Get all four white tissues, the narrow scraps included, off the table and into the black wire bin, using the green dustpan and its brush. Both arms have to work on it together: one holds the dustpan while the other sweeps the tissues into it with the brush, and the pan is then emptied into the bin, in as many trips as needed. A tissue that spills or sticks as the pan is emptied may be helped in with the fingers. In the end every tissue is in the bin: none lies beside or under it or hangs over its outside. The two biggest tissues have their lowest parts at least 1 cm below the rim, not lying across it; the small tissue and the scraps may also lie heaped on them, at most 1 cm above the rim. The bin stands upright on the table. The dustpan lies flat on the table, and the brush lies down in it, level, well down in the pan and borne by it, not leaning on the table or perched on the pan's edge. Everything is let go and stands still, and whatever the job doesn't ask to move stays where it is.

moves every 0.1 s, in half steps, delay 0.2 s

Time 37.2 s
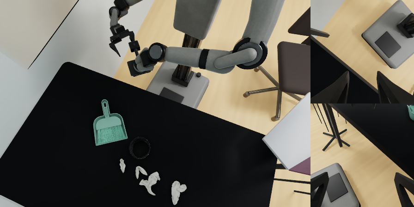C570 R465693394545548424414501450090e521642470 L482687365487593535595501531037e569605331

B519500498
B519499498
B519499498
B519499497
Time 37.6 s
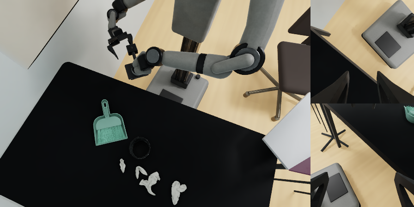C570 R463693390544548424413501450090e519642466 L480687361487593535595501531037e566605327

B519500497
B519500497
B519500498
B519500498
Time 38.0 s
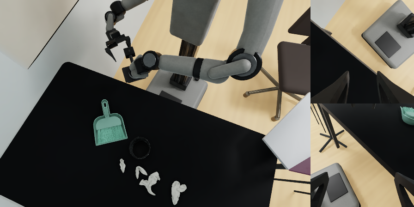C570 R460693386544548424413501450090e517642462 L477687357488593535595501530037e564605322

B519500498
B519500498
B519500498
B519500498
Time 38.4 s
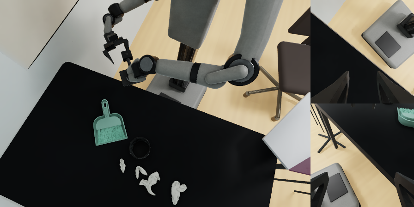C570 R458693382544548424413501451090e515642458 L474687353488593535595501530037e561605318

B519499497
B519499497
B519499497
B519500498
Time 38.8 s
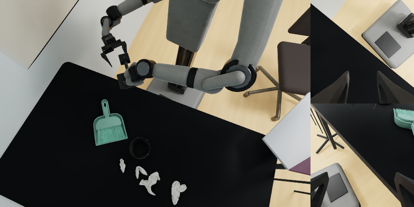C570 R456693378543548423413501451090e513642453 L472687350488593535596501529037e558605314

B519500498
B519500498
B519500498
B519500498
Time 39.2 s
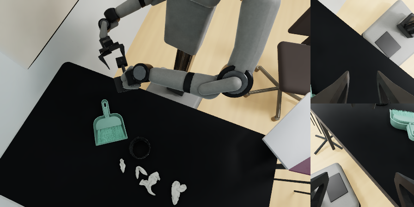C570 R453693375543548423412501452090e511642449 L469687346488593535596501529037e555605309

B519500497
B519500497
B519500497
B519499498
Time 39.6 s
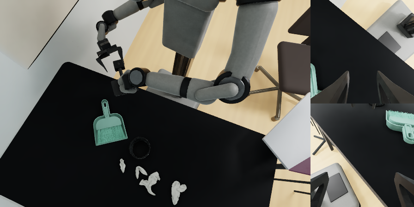C570 R451693371542548423412501452090e509642445 L467687342488593535596501528037e553605305

B519499498
B519499498
B520500498
B520500497
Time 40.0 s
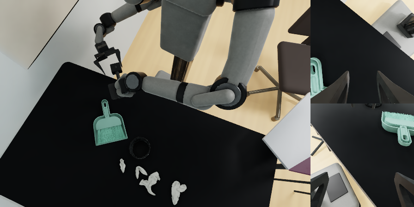C570 R448693367542548423412501453090e507642441 L464687338489593535596501528037e550605301

B520500497
B519500498
B519500498
B519500498
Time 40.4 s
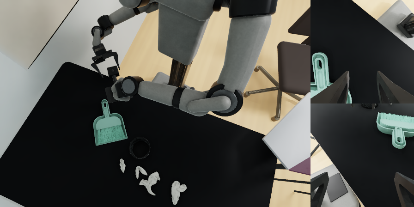C570 R446693363542548423412501453090e505642437 L461687334489593536596501527037e547605296

B519500498
B519500497
B519500497
B519499498
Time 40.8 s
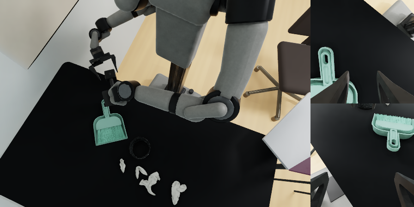C570 R443693359541548422412501453090e503642433 L459687330489593536596501527037e544605292

B519499498
B519499498
B519500498
B519500498
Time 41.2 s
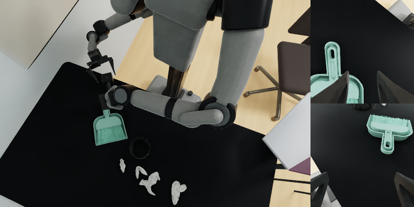C570 R441693355541548422411501454090e500642429 L456687326489593536596501526037e541605288

B519500497
B519500497
B519500497
B519500498
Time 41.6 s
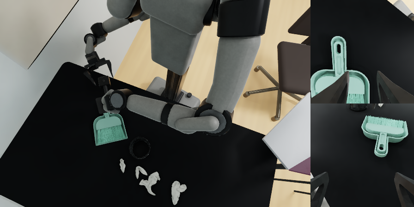C570 R438693352540548422411501454090e498642425 L453687322489593536597501526037e538605283

B519500498
B519500498
B519500498
B519499498
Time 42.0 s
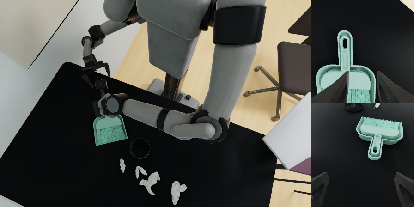C570 R436693348540548422411501455090e496642421 L451687318489593536597501525037e535605279

B519499497
B519499497
B519500497
B519500498
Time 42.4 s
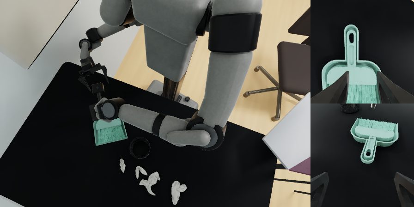C570 R433693344540548422411501455090e494642417 L448687315490593536597501525037e533605275

B519500498
B519500498
B519500498
B519500497
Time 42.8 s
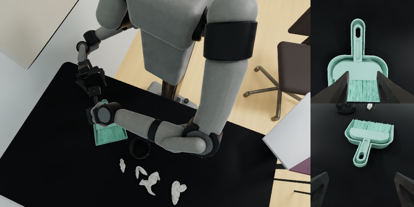C570 R430693341539548421410501456090e492642413 L445687311490593536597501524037e530605271

B514500498
B510499499
B505499500
hold
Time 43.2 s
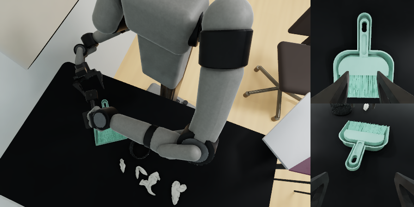C570 R428693337539548421410501456090e490642410 L443687308490593536597501524037e527605267

hold
hold
L500520514494502499500
L499542527490502499500
L500534526494502499500
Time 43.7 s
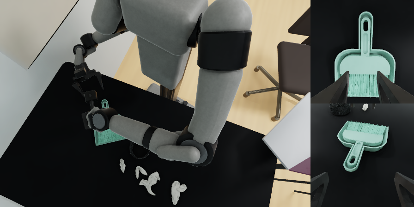C570 R428693337539548421410501456090e489642409 L442687307490593535597502523037e526606267

L499530524494500499500
L497532514490500499500
L498530518493502500500
L501526516
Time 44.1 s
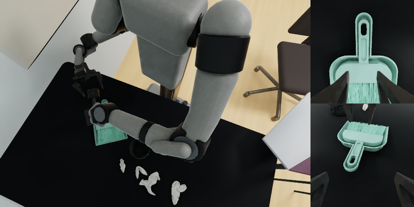C570 R428693337539548421410501456090e489642409 L442695312492595529597501522037e523609270

L497524502496498501500
L499524503494500499500
L500518507
L498514504
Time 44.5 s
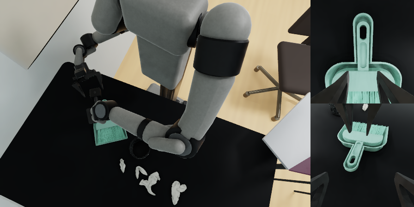C570 R428693337539548421410501456090e489642409 L443699314493596528598501522037e521612272

L500516500496498501500
L500518500
L499518503
L498512501
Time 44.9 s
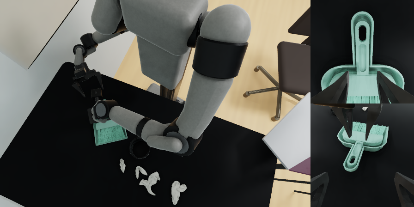C570 R428693337539548421410501456090e489642409 L442702314494596526598501522037e519613273

L500506500
L498502504
hold
hold
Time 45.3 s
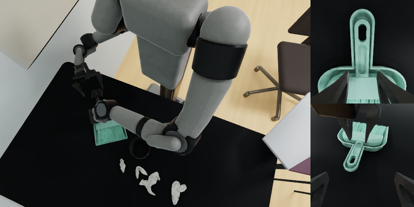C570 R428693337539548421410501456090e489642409 L442704314494596526597500523037e519614274

hold
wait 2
L500504500498502501500
L500510500
L500510500
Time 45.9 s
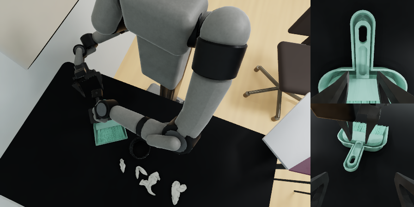C570 R428693337539548421410501456090e489642409 L442704314493597525598502522037e519614274

L500510500
L500510500
L500508500
hold
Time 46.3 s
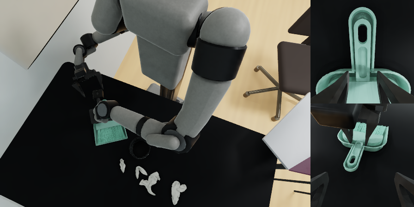C570 R428693337539548421410501456090e489642409 L442707314493597525598502522037e519615275

hold
hold
hold
R500500500500500500485 L500498500499500498463
R501500502500500500485 L500498500499500498463
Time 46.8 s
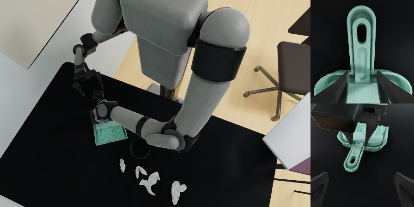C570 R428693337539548421410501456090e489642409 L442707314493597525598502522037e518616275

R501500502500500500492 L500498500499500498477
L502500499500500500483
L502498499500500500483
L502498499499500498483
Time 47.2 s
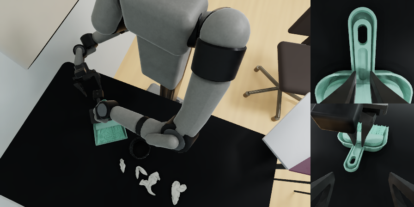C570 R428693337539548421410500456074e489642409 L442707315493597524598502521018e518615275

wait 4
L501478502
L503458501
L498440497504500502490
L500440488506498501490
L499450462514492503490
L491452446523488506490
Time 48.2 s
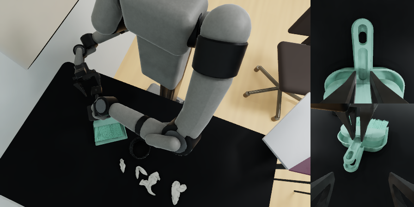C570 R428693337539548421410500456074e489642409 L442698315492596525598502520018e521612272

L493456431526486507490
L500460433528486506490
L500470460519492504490
R516508485 L499470458520492506490
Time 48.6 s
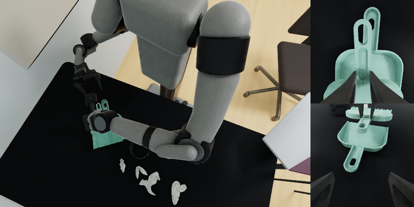C570 R428693337539548421410500456074e490642409 L440690304485590540596503529018e528609268

R531520470497498499500 L499464455529490508490
R526512471494500499500 L493470452519488507490
R518512476496502501500 L503484443517490504490
R523518473496502501500 L505480449526492507490
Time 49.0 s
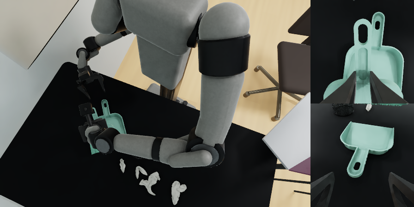C570 R433696333541546421411501454074e492643407 L439683294478584550593504535018e533608266

R525516472 L496476446520490509490
R519516478496502498500 L505484437517490508490
R522518476 L505484442524492511490
R526520474 L501484440523490509490
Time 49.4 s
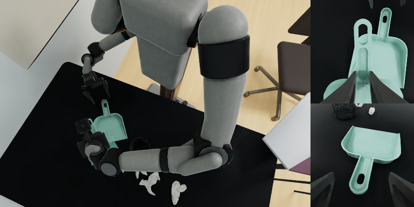C570 R437699329541544420411499454074e493644405 L440680285472575560592503539018e537609265

R510508486 L515488438519492507490
Re491496508 L524486441520494509490
R496500501e490496511 L523488447516492506490
R496500501e489496512 L537494450512492504490
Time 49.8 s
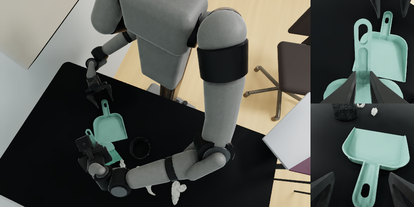C570 R441701325542543420411500454074e494645404 L442678273465564568590503543018e539611266

Re489496512 L548492457512496507490
Re489496509 L557494451509494506490
Re489496509 L563498450508492505490
Re490496511 L564496456508494505490
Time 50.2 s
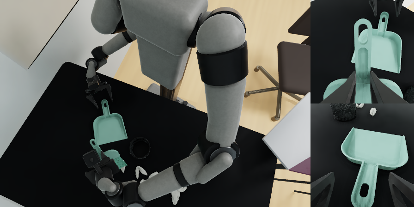C570 R441701325541543419411499455074e495645404 L450677264461558571589502546018e543612266

Re489496509 L561494458508496505490
Re489496509 L541496468504496502490
Re491496508 L534494478504496502490
Re491496508 L532492484505496504490
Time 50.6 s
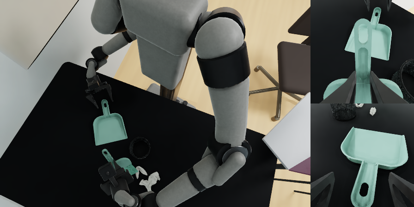C570 R440701325541543420411499455074e494644404 L462678257459555572587501549018e549612266

Re491496508 L531492485503496505490
Re491496508 L530492483
Re491496508 L523490487503498505490
Re491496508 L514488488503498505490
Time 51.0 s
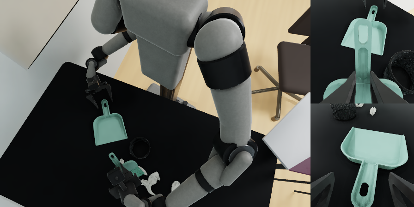C570 R440701325541543420411499455074e494644404 L468679255457554573586501550018e552611266

Re491496508 L511490491e501486494
Re491496508 L513492491e501484494
Re491496508 L516492487
Re491496508 L511490483501496504490
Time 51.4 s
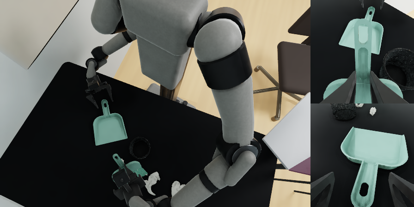C570 R440701325541543420411499455074e494644404 L472678255458552574587500549018e554611266

Re491496508 L506490487
Re491496508 L500492488
Re491496508 L499490491
Re491496508 L499490491
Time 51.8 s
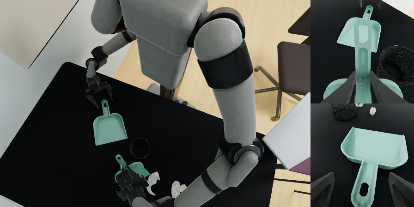C570 R440701325541543420411499455074e494644404 L473678254457551574586501550018e554610266

Re491496508 L497490492
Re491496508 L497490492
Re491496508 L498494494
Re491496508 L501496497
Re491496508
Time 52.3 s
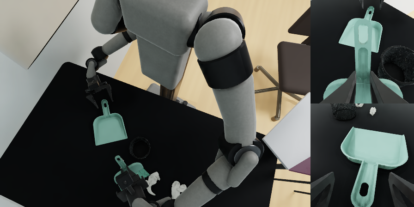C570 R440701325541543420411499455074e494644404 L472677253455551574586502551018e554610266

Re491496508
Re491496508
Re491496508
R501508494499504498486
R500518488497510499486
R500522486497512499492
R498516482497510499500
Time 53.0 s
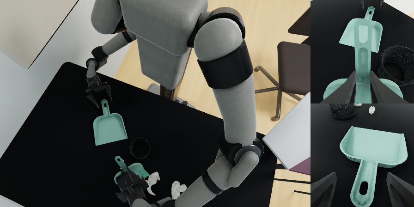C570 R440703325538543418409500458059e495645403 L473677253455551574586502551018e554610266

R497510485498508501500
R500504488
R501504490498504501500
R500508488498506501500e515506476
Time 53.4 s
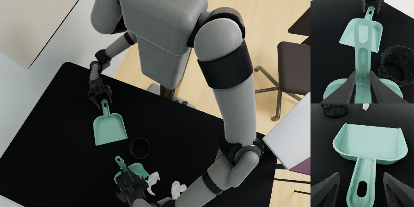C570 R440706323534543416407500463059e496646401 L473677253455551573586502551018e554610266

R500510486497508499500e518506469
R500508486497508499500
R502502492
R500498493
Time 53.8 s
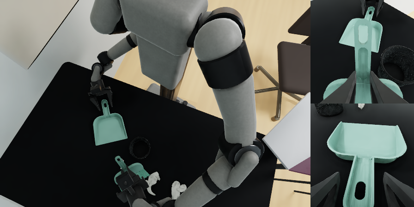C570 R440709322530542414405501468059e498646398 L473677253455551573586502551018e554610266

R499496496
R499496496
R501496494
R499496496
R499496496
R501496497
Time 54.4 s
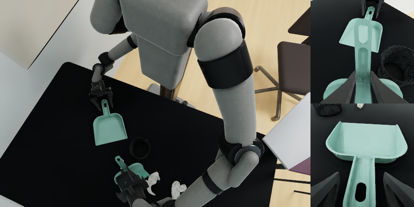C570 R440709322529542414405500468059e498646397 L473677253455551573586502551018e554610266

R501498497
hold
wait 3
R500498500500500500460
R500498500500500500460
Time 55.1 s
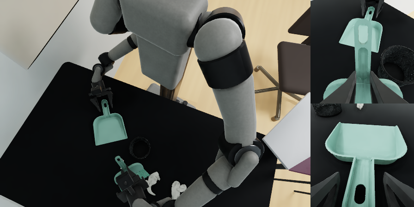C570 R440709321529542414405500468059e499646397 L473677253455551573586502551018e554610266

R500498500500500500460
R500498500500498500470
R500498500500500500470
R500498500500500500470
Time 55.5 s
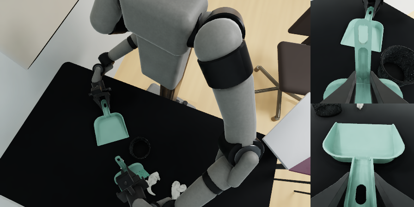C570 R440709321529542414405500468031e498647397 L473677253455551573586502551018e554610266

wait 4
R481484496499488498490
R460468490496478498490
R442462469494470499490
R443470453497468499490
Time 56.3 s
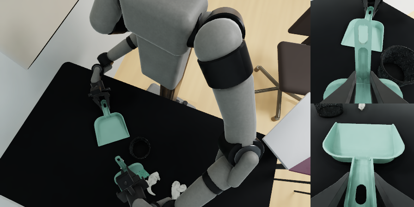C570 R437707320535541416408500462031e493648396 L473677253455551574586502551018e554610266

R465482465500480500490e416502510
R469486460501482502490e412496512 L501510502
R469498456506478501490 L501518502
R460492445504476502490 L502524503e486502500
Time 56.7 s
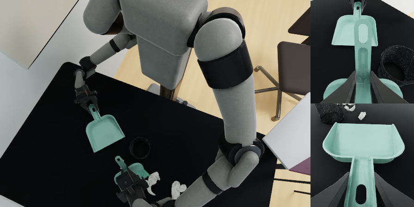C570 R430703313549540423416500446031e475650395 L473677253455551573586502551018e554610266

R456486440501474504490e387488469 L498526508499500498490e484502498
R463494448504474502490e388478471 L497522507
R463494457505480504490 L494516502
R463486465502486506490 L498516504
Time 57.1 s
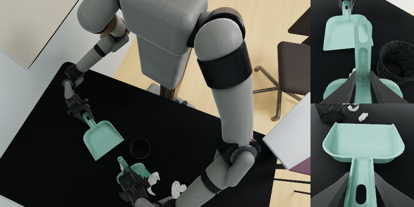C570 R425704302562541434427502432031e459649390 L474681253455551573586501552018e552611266

R485498469502488506490e444480480 L498514501
R501512480503490505490e455480489 L500514500
R497516488505496504490 L498514501
R489508490 L498512501
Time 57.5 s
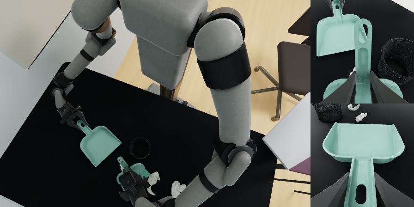C570 R422703295567544440433500426031e447646385 L474683252454551573585502552018e551612266

R492506488501500504490 L498510501
R500510493e481488500 L501508502e489494498
R502512496501500502490e481488500 L501510502e489494498
R499510498 L499508503
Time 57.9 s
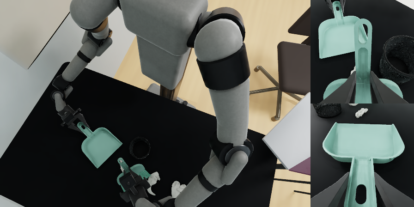C570 R421706293566546441433500426031e444645383 L474685252454551572585502552018e550613266

R488508496501502504490 L494504502
R492504495 L496502501
R497502499
hold
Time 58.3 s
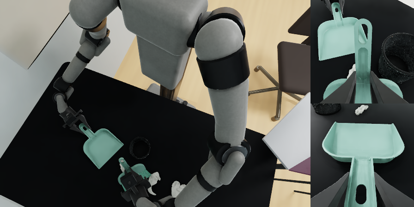C570 R421707293566547441433500425031e442644383 L474687252454551573585502553018e548613266

hold
hold
hold
hold
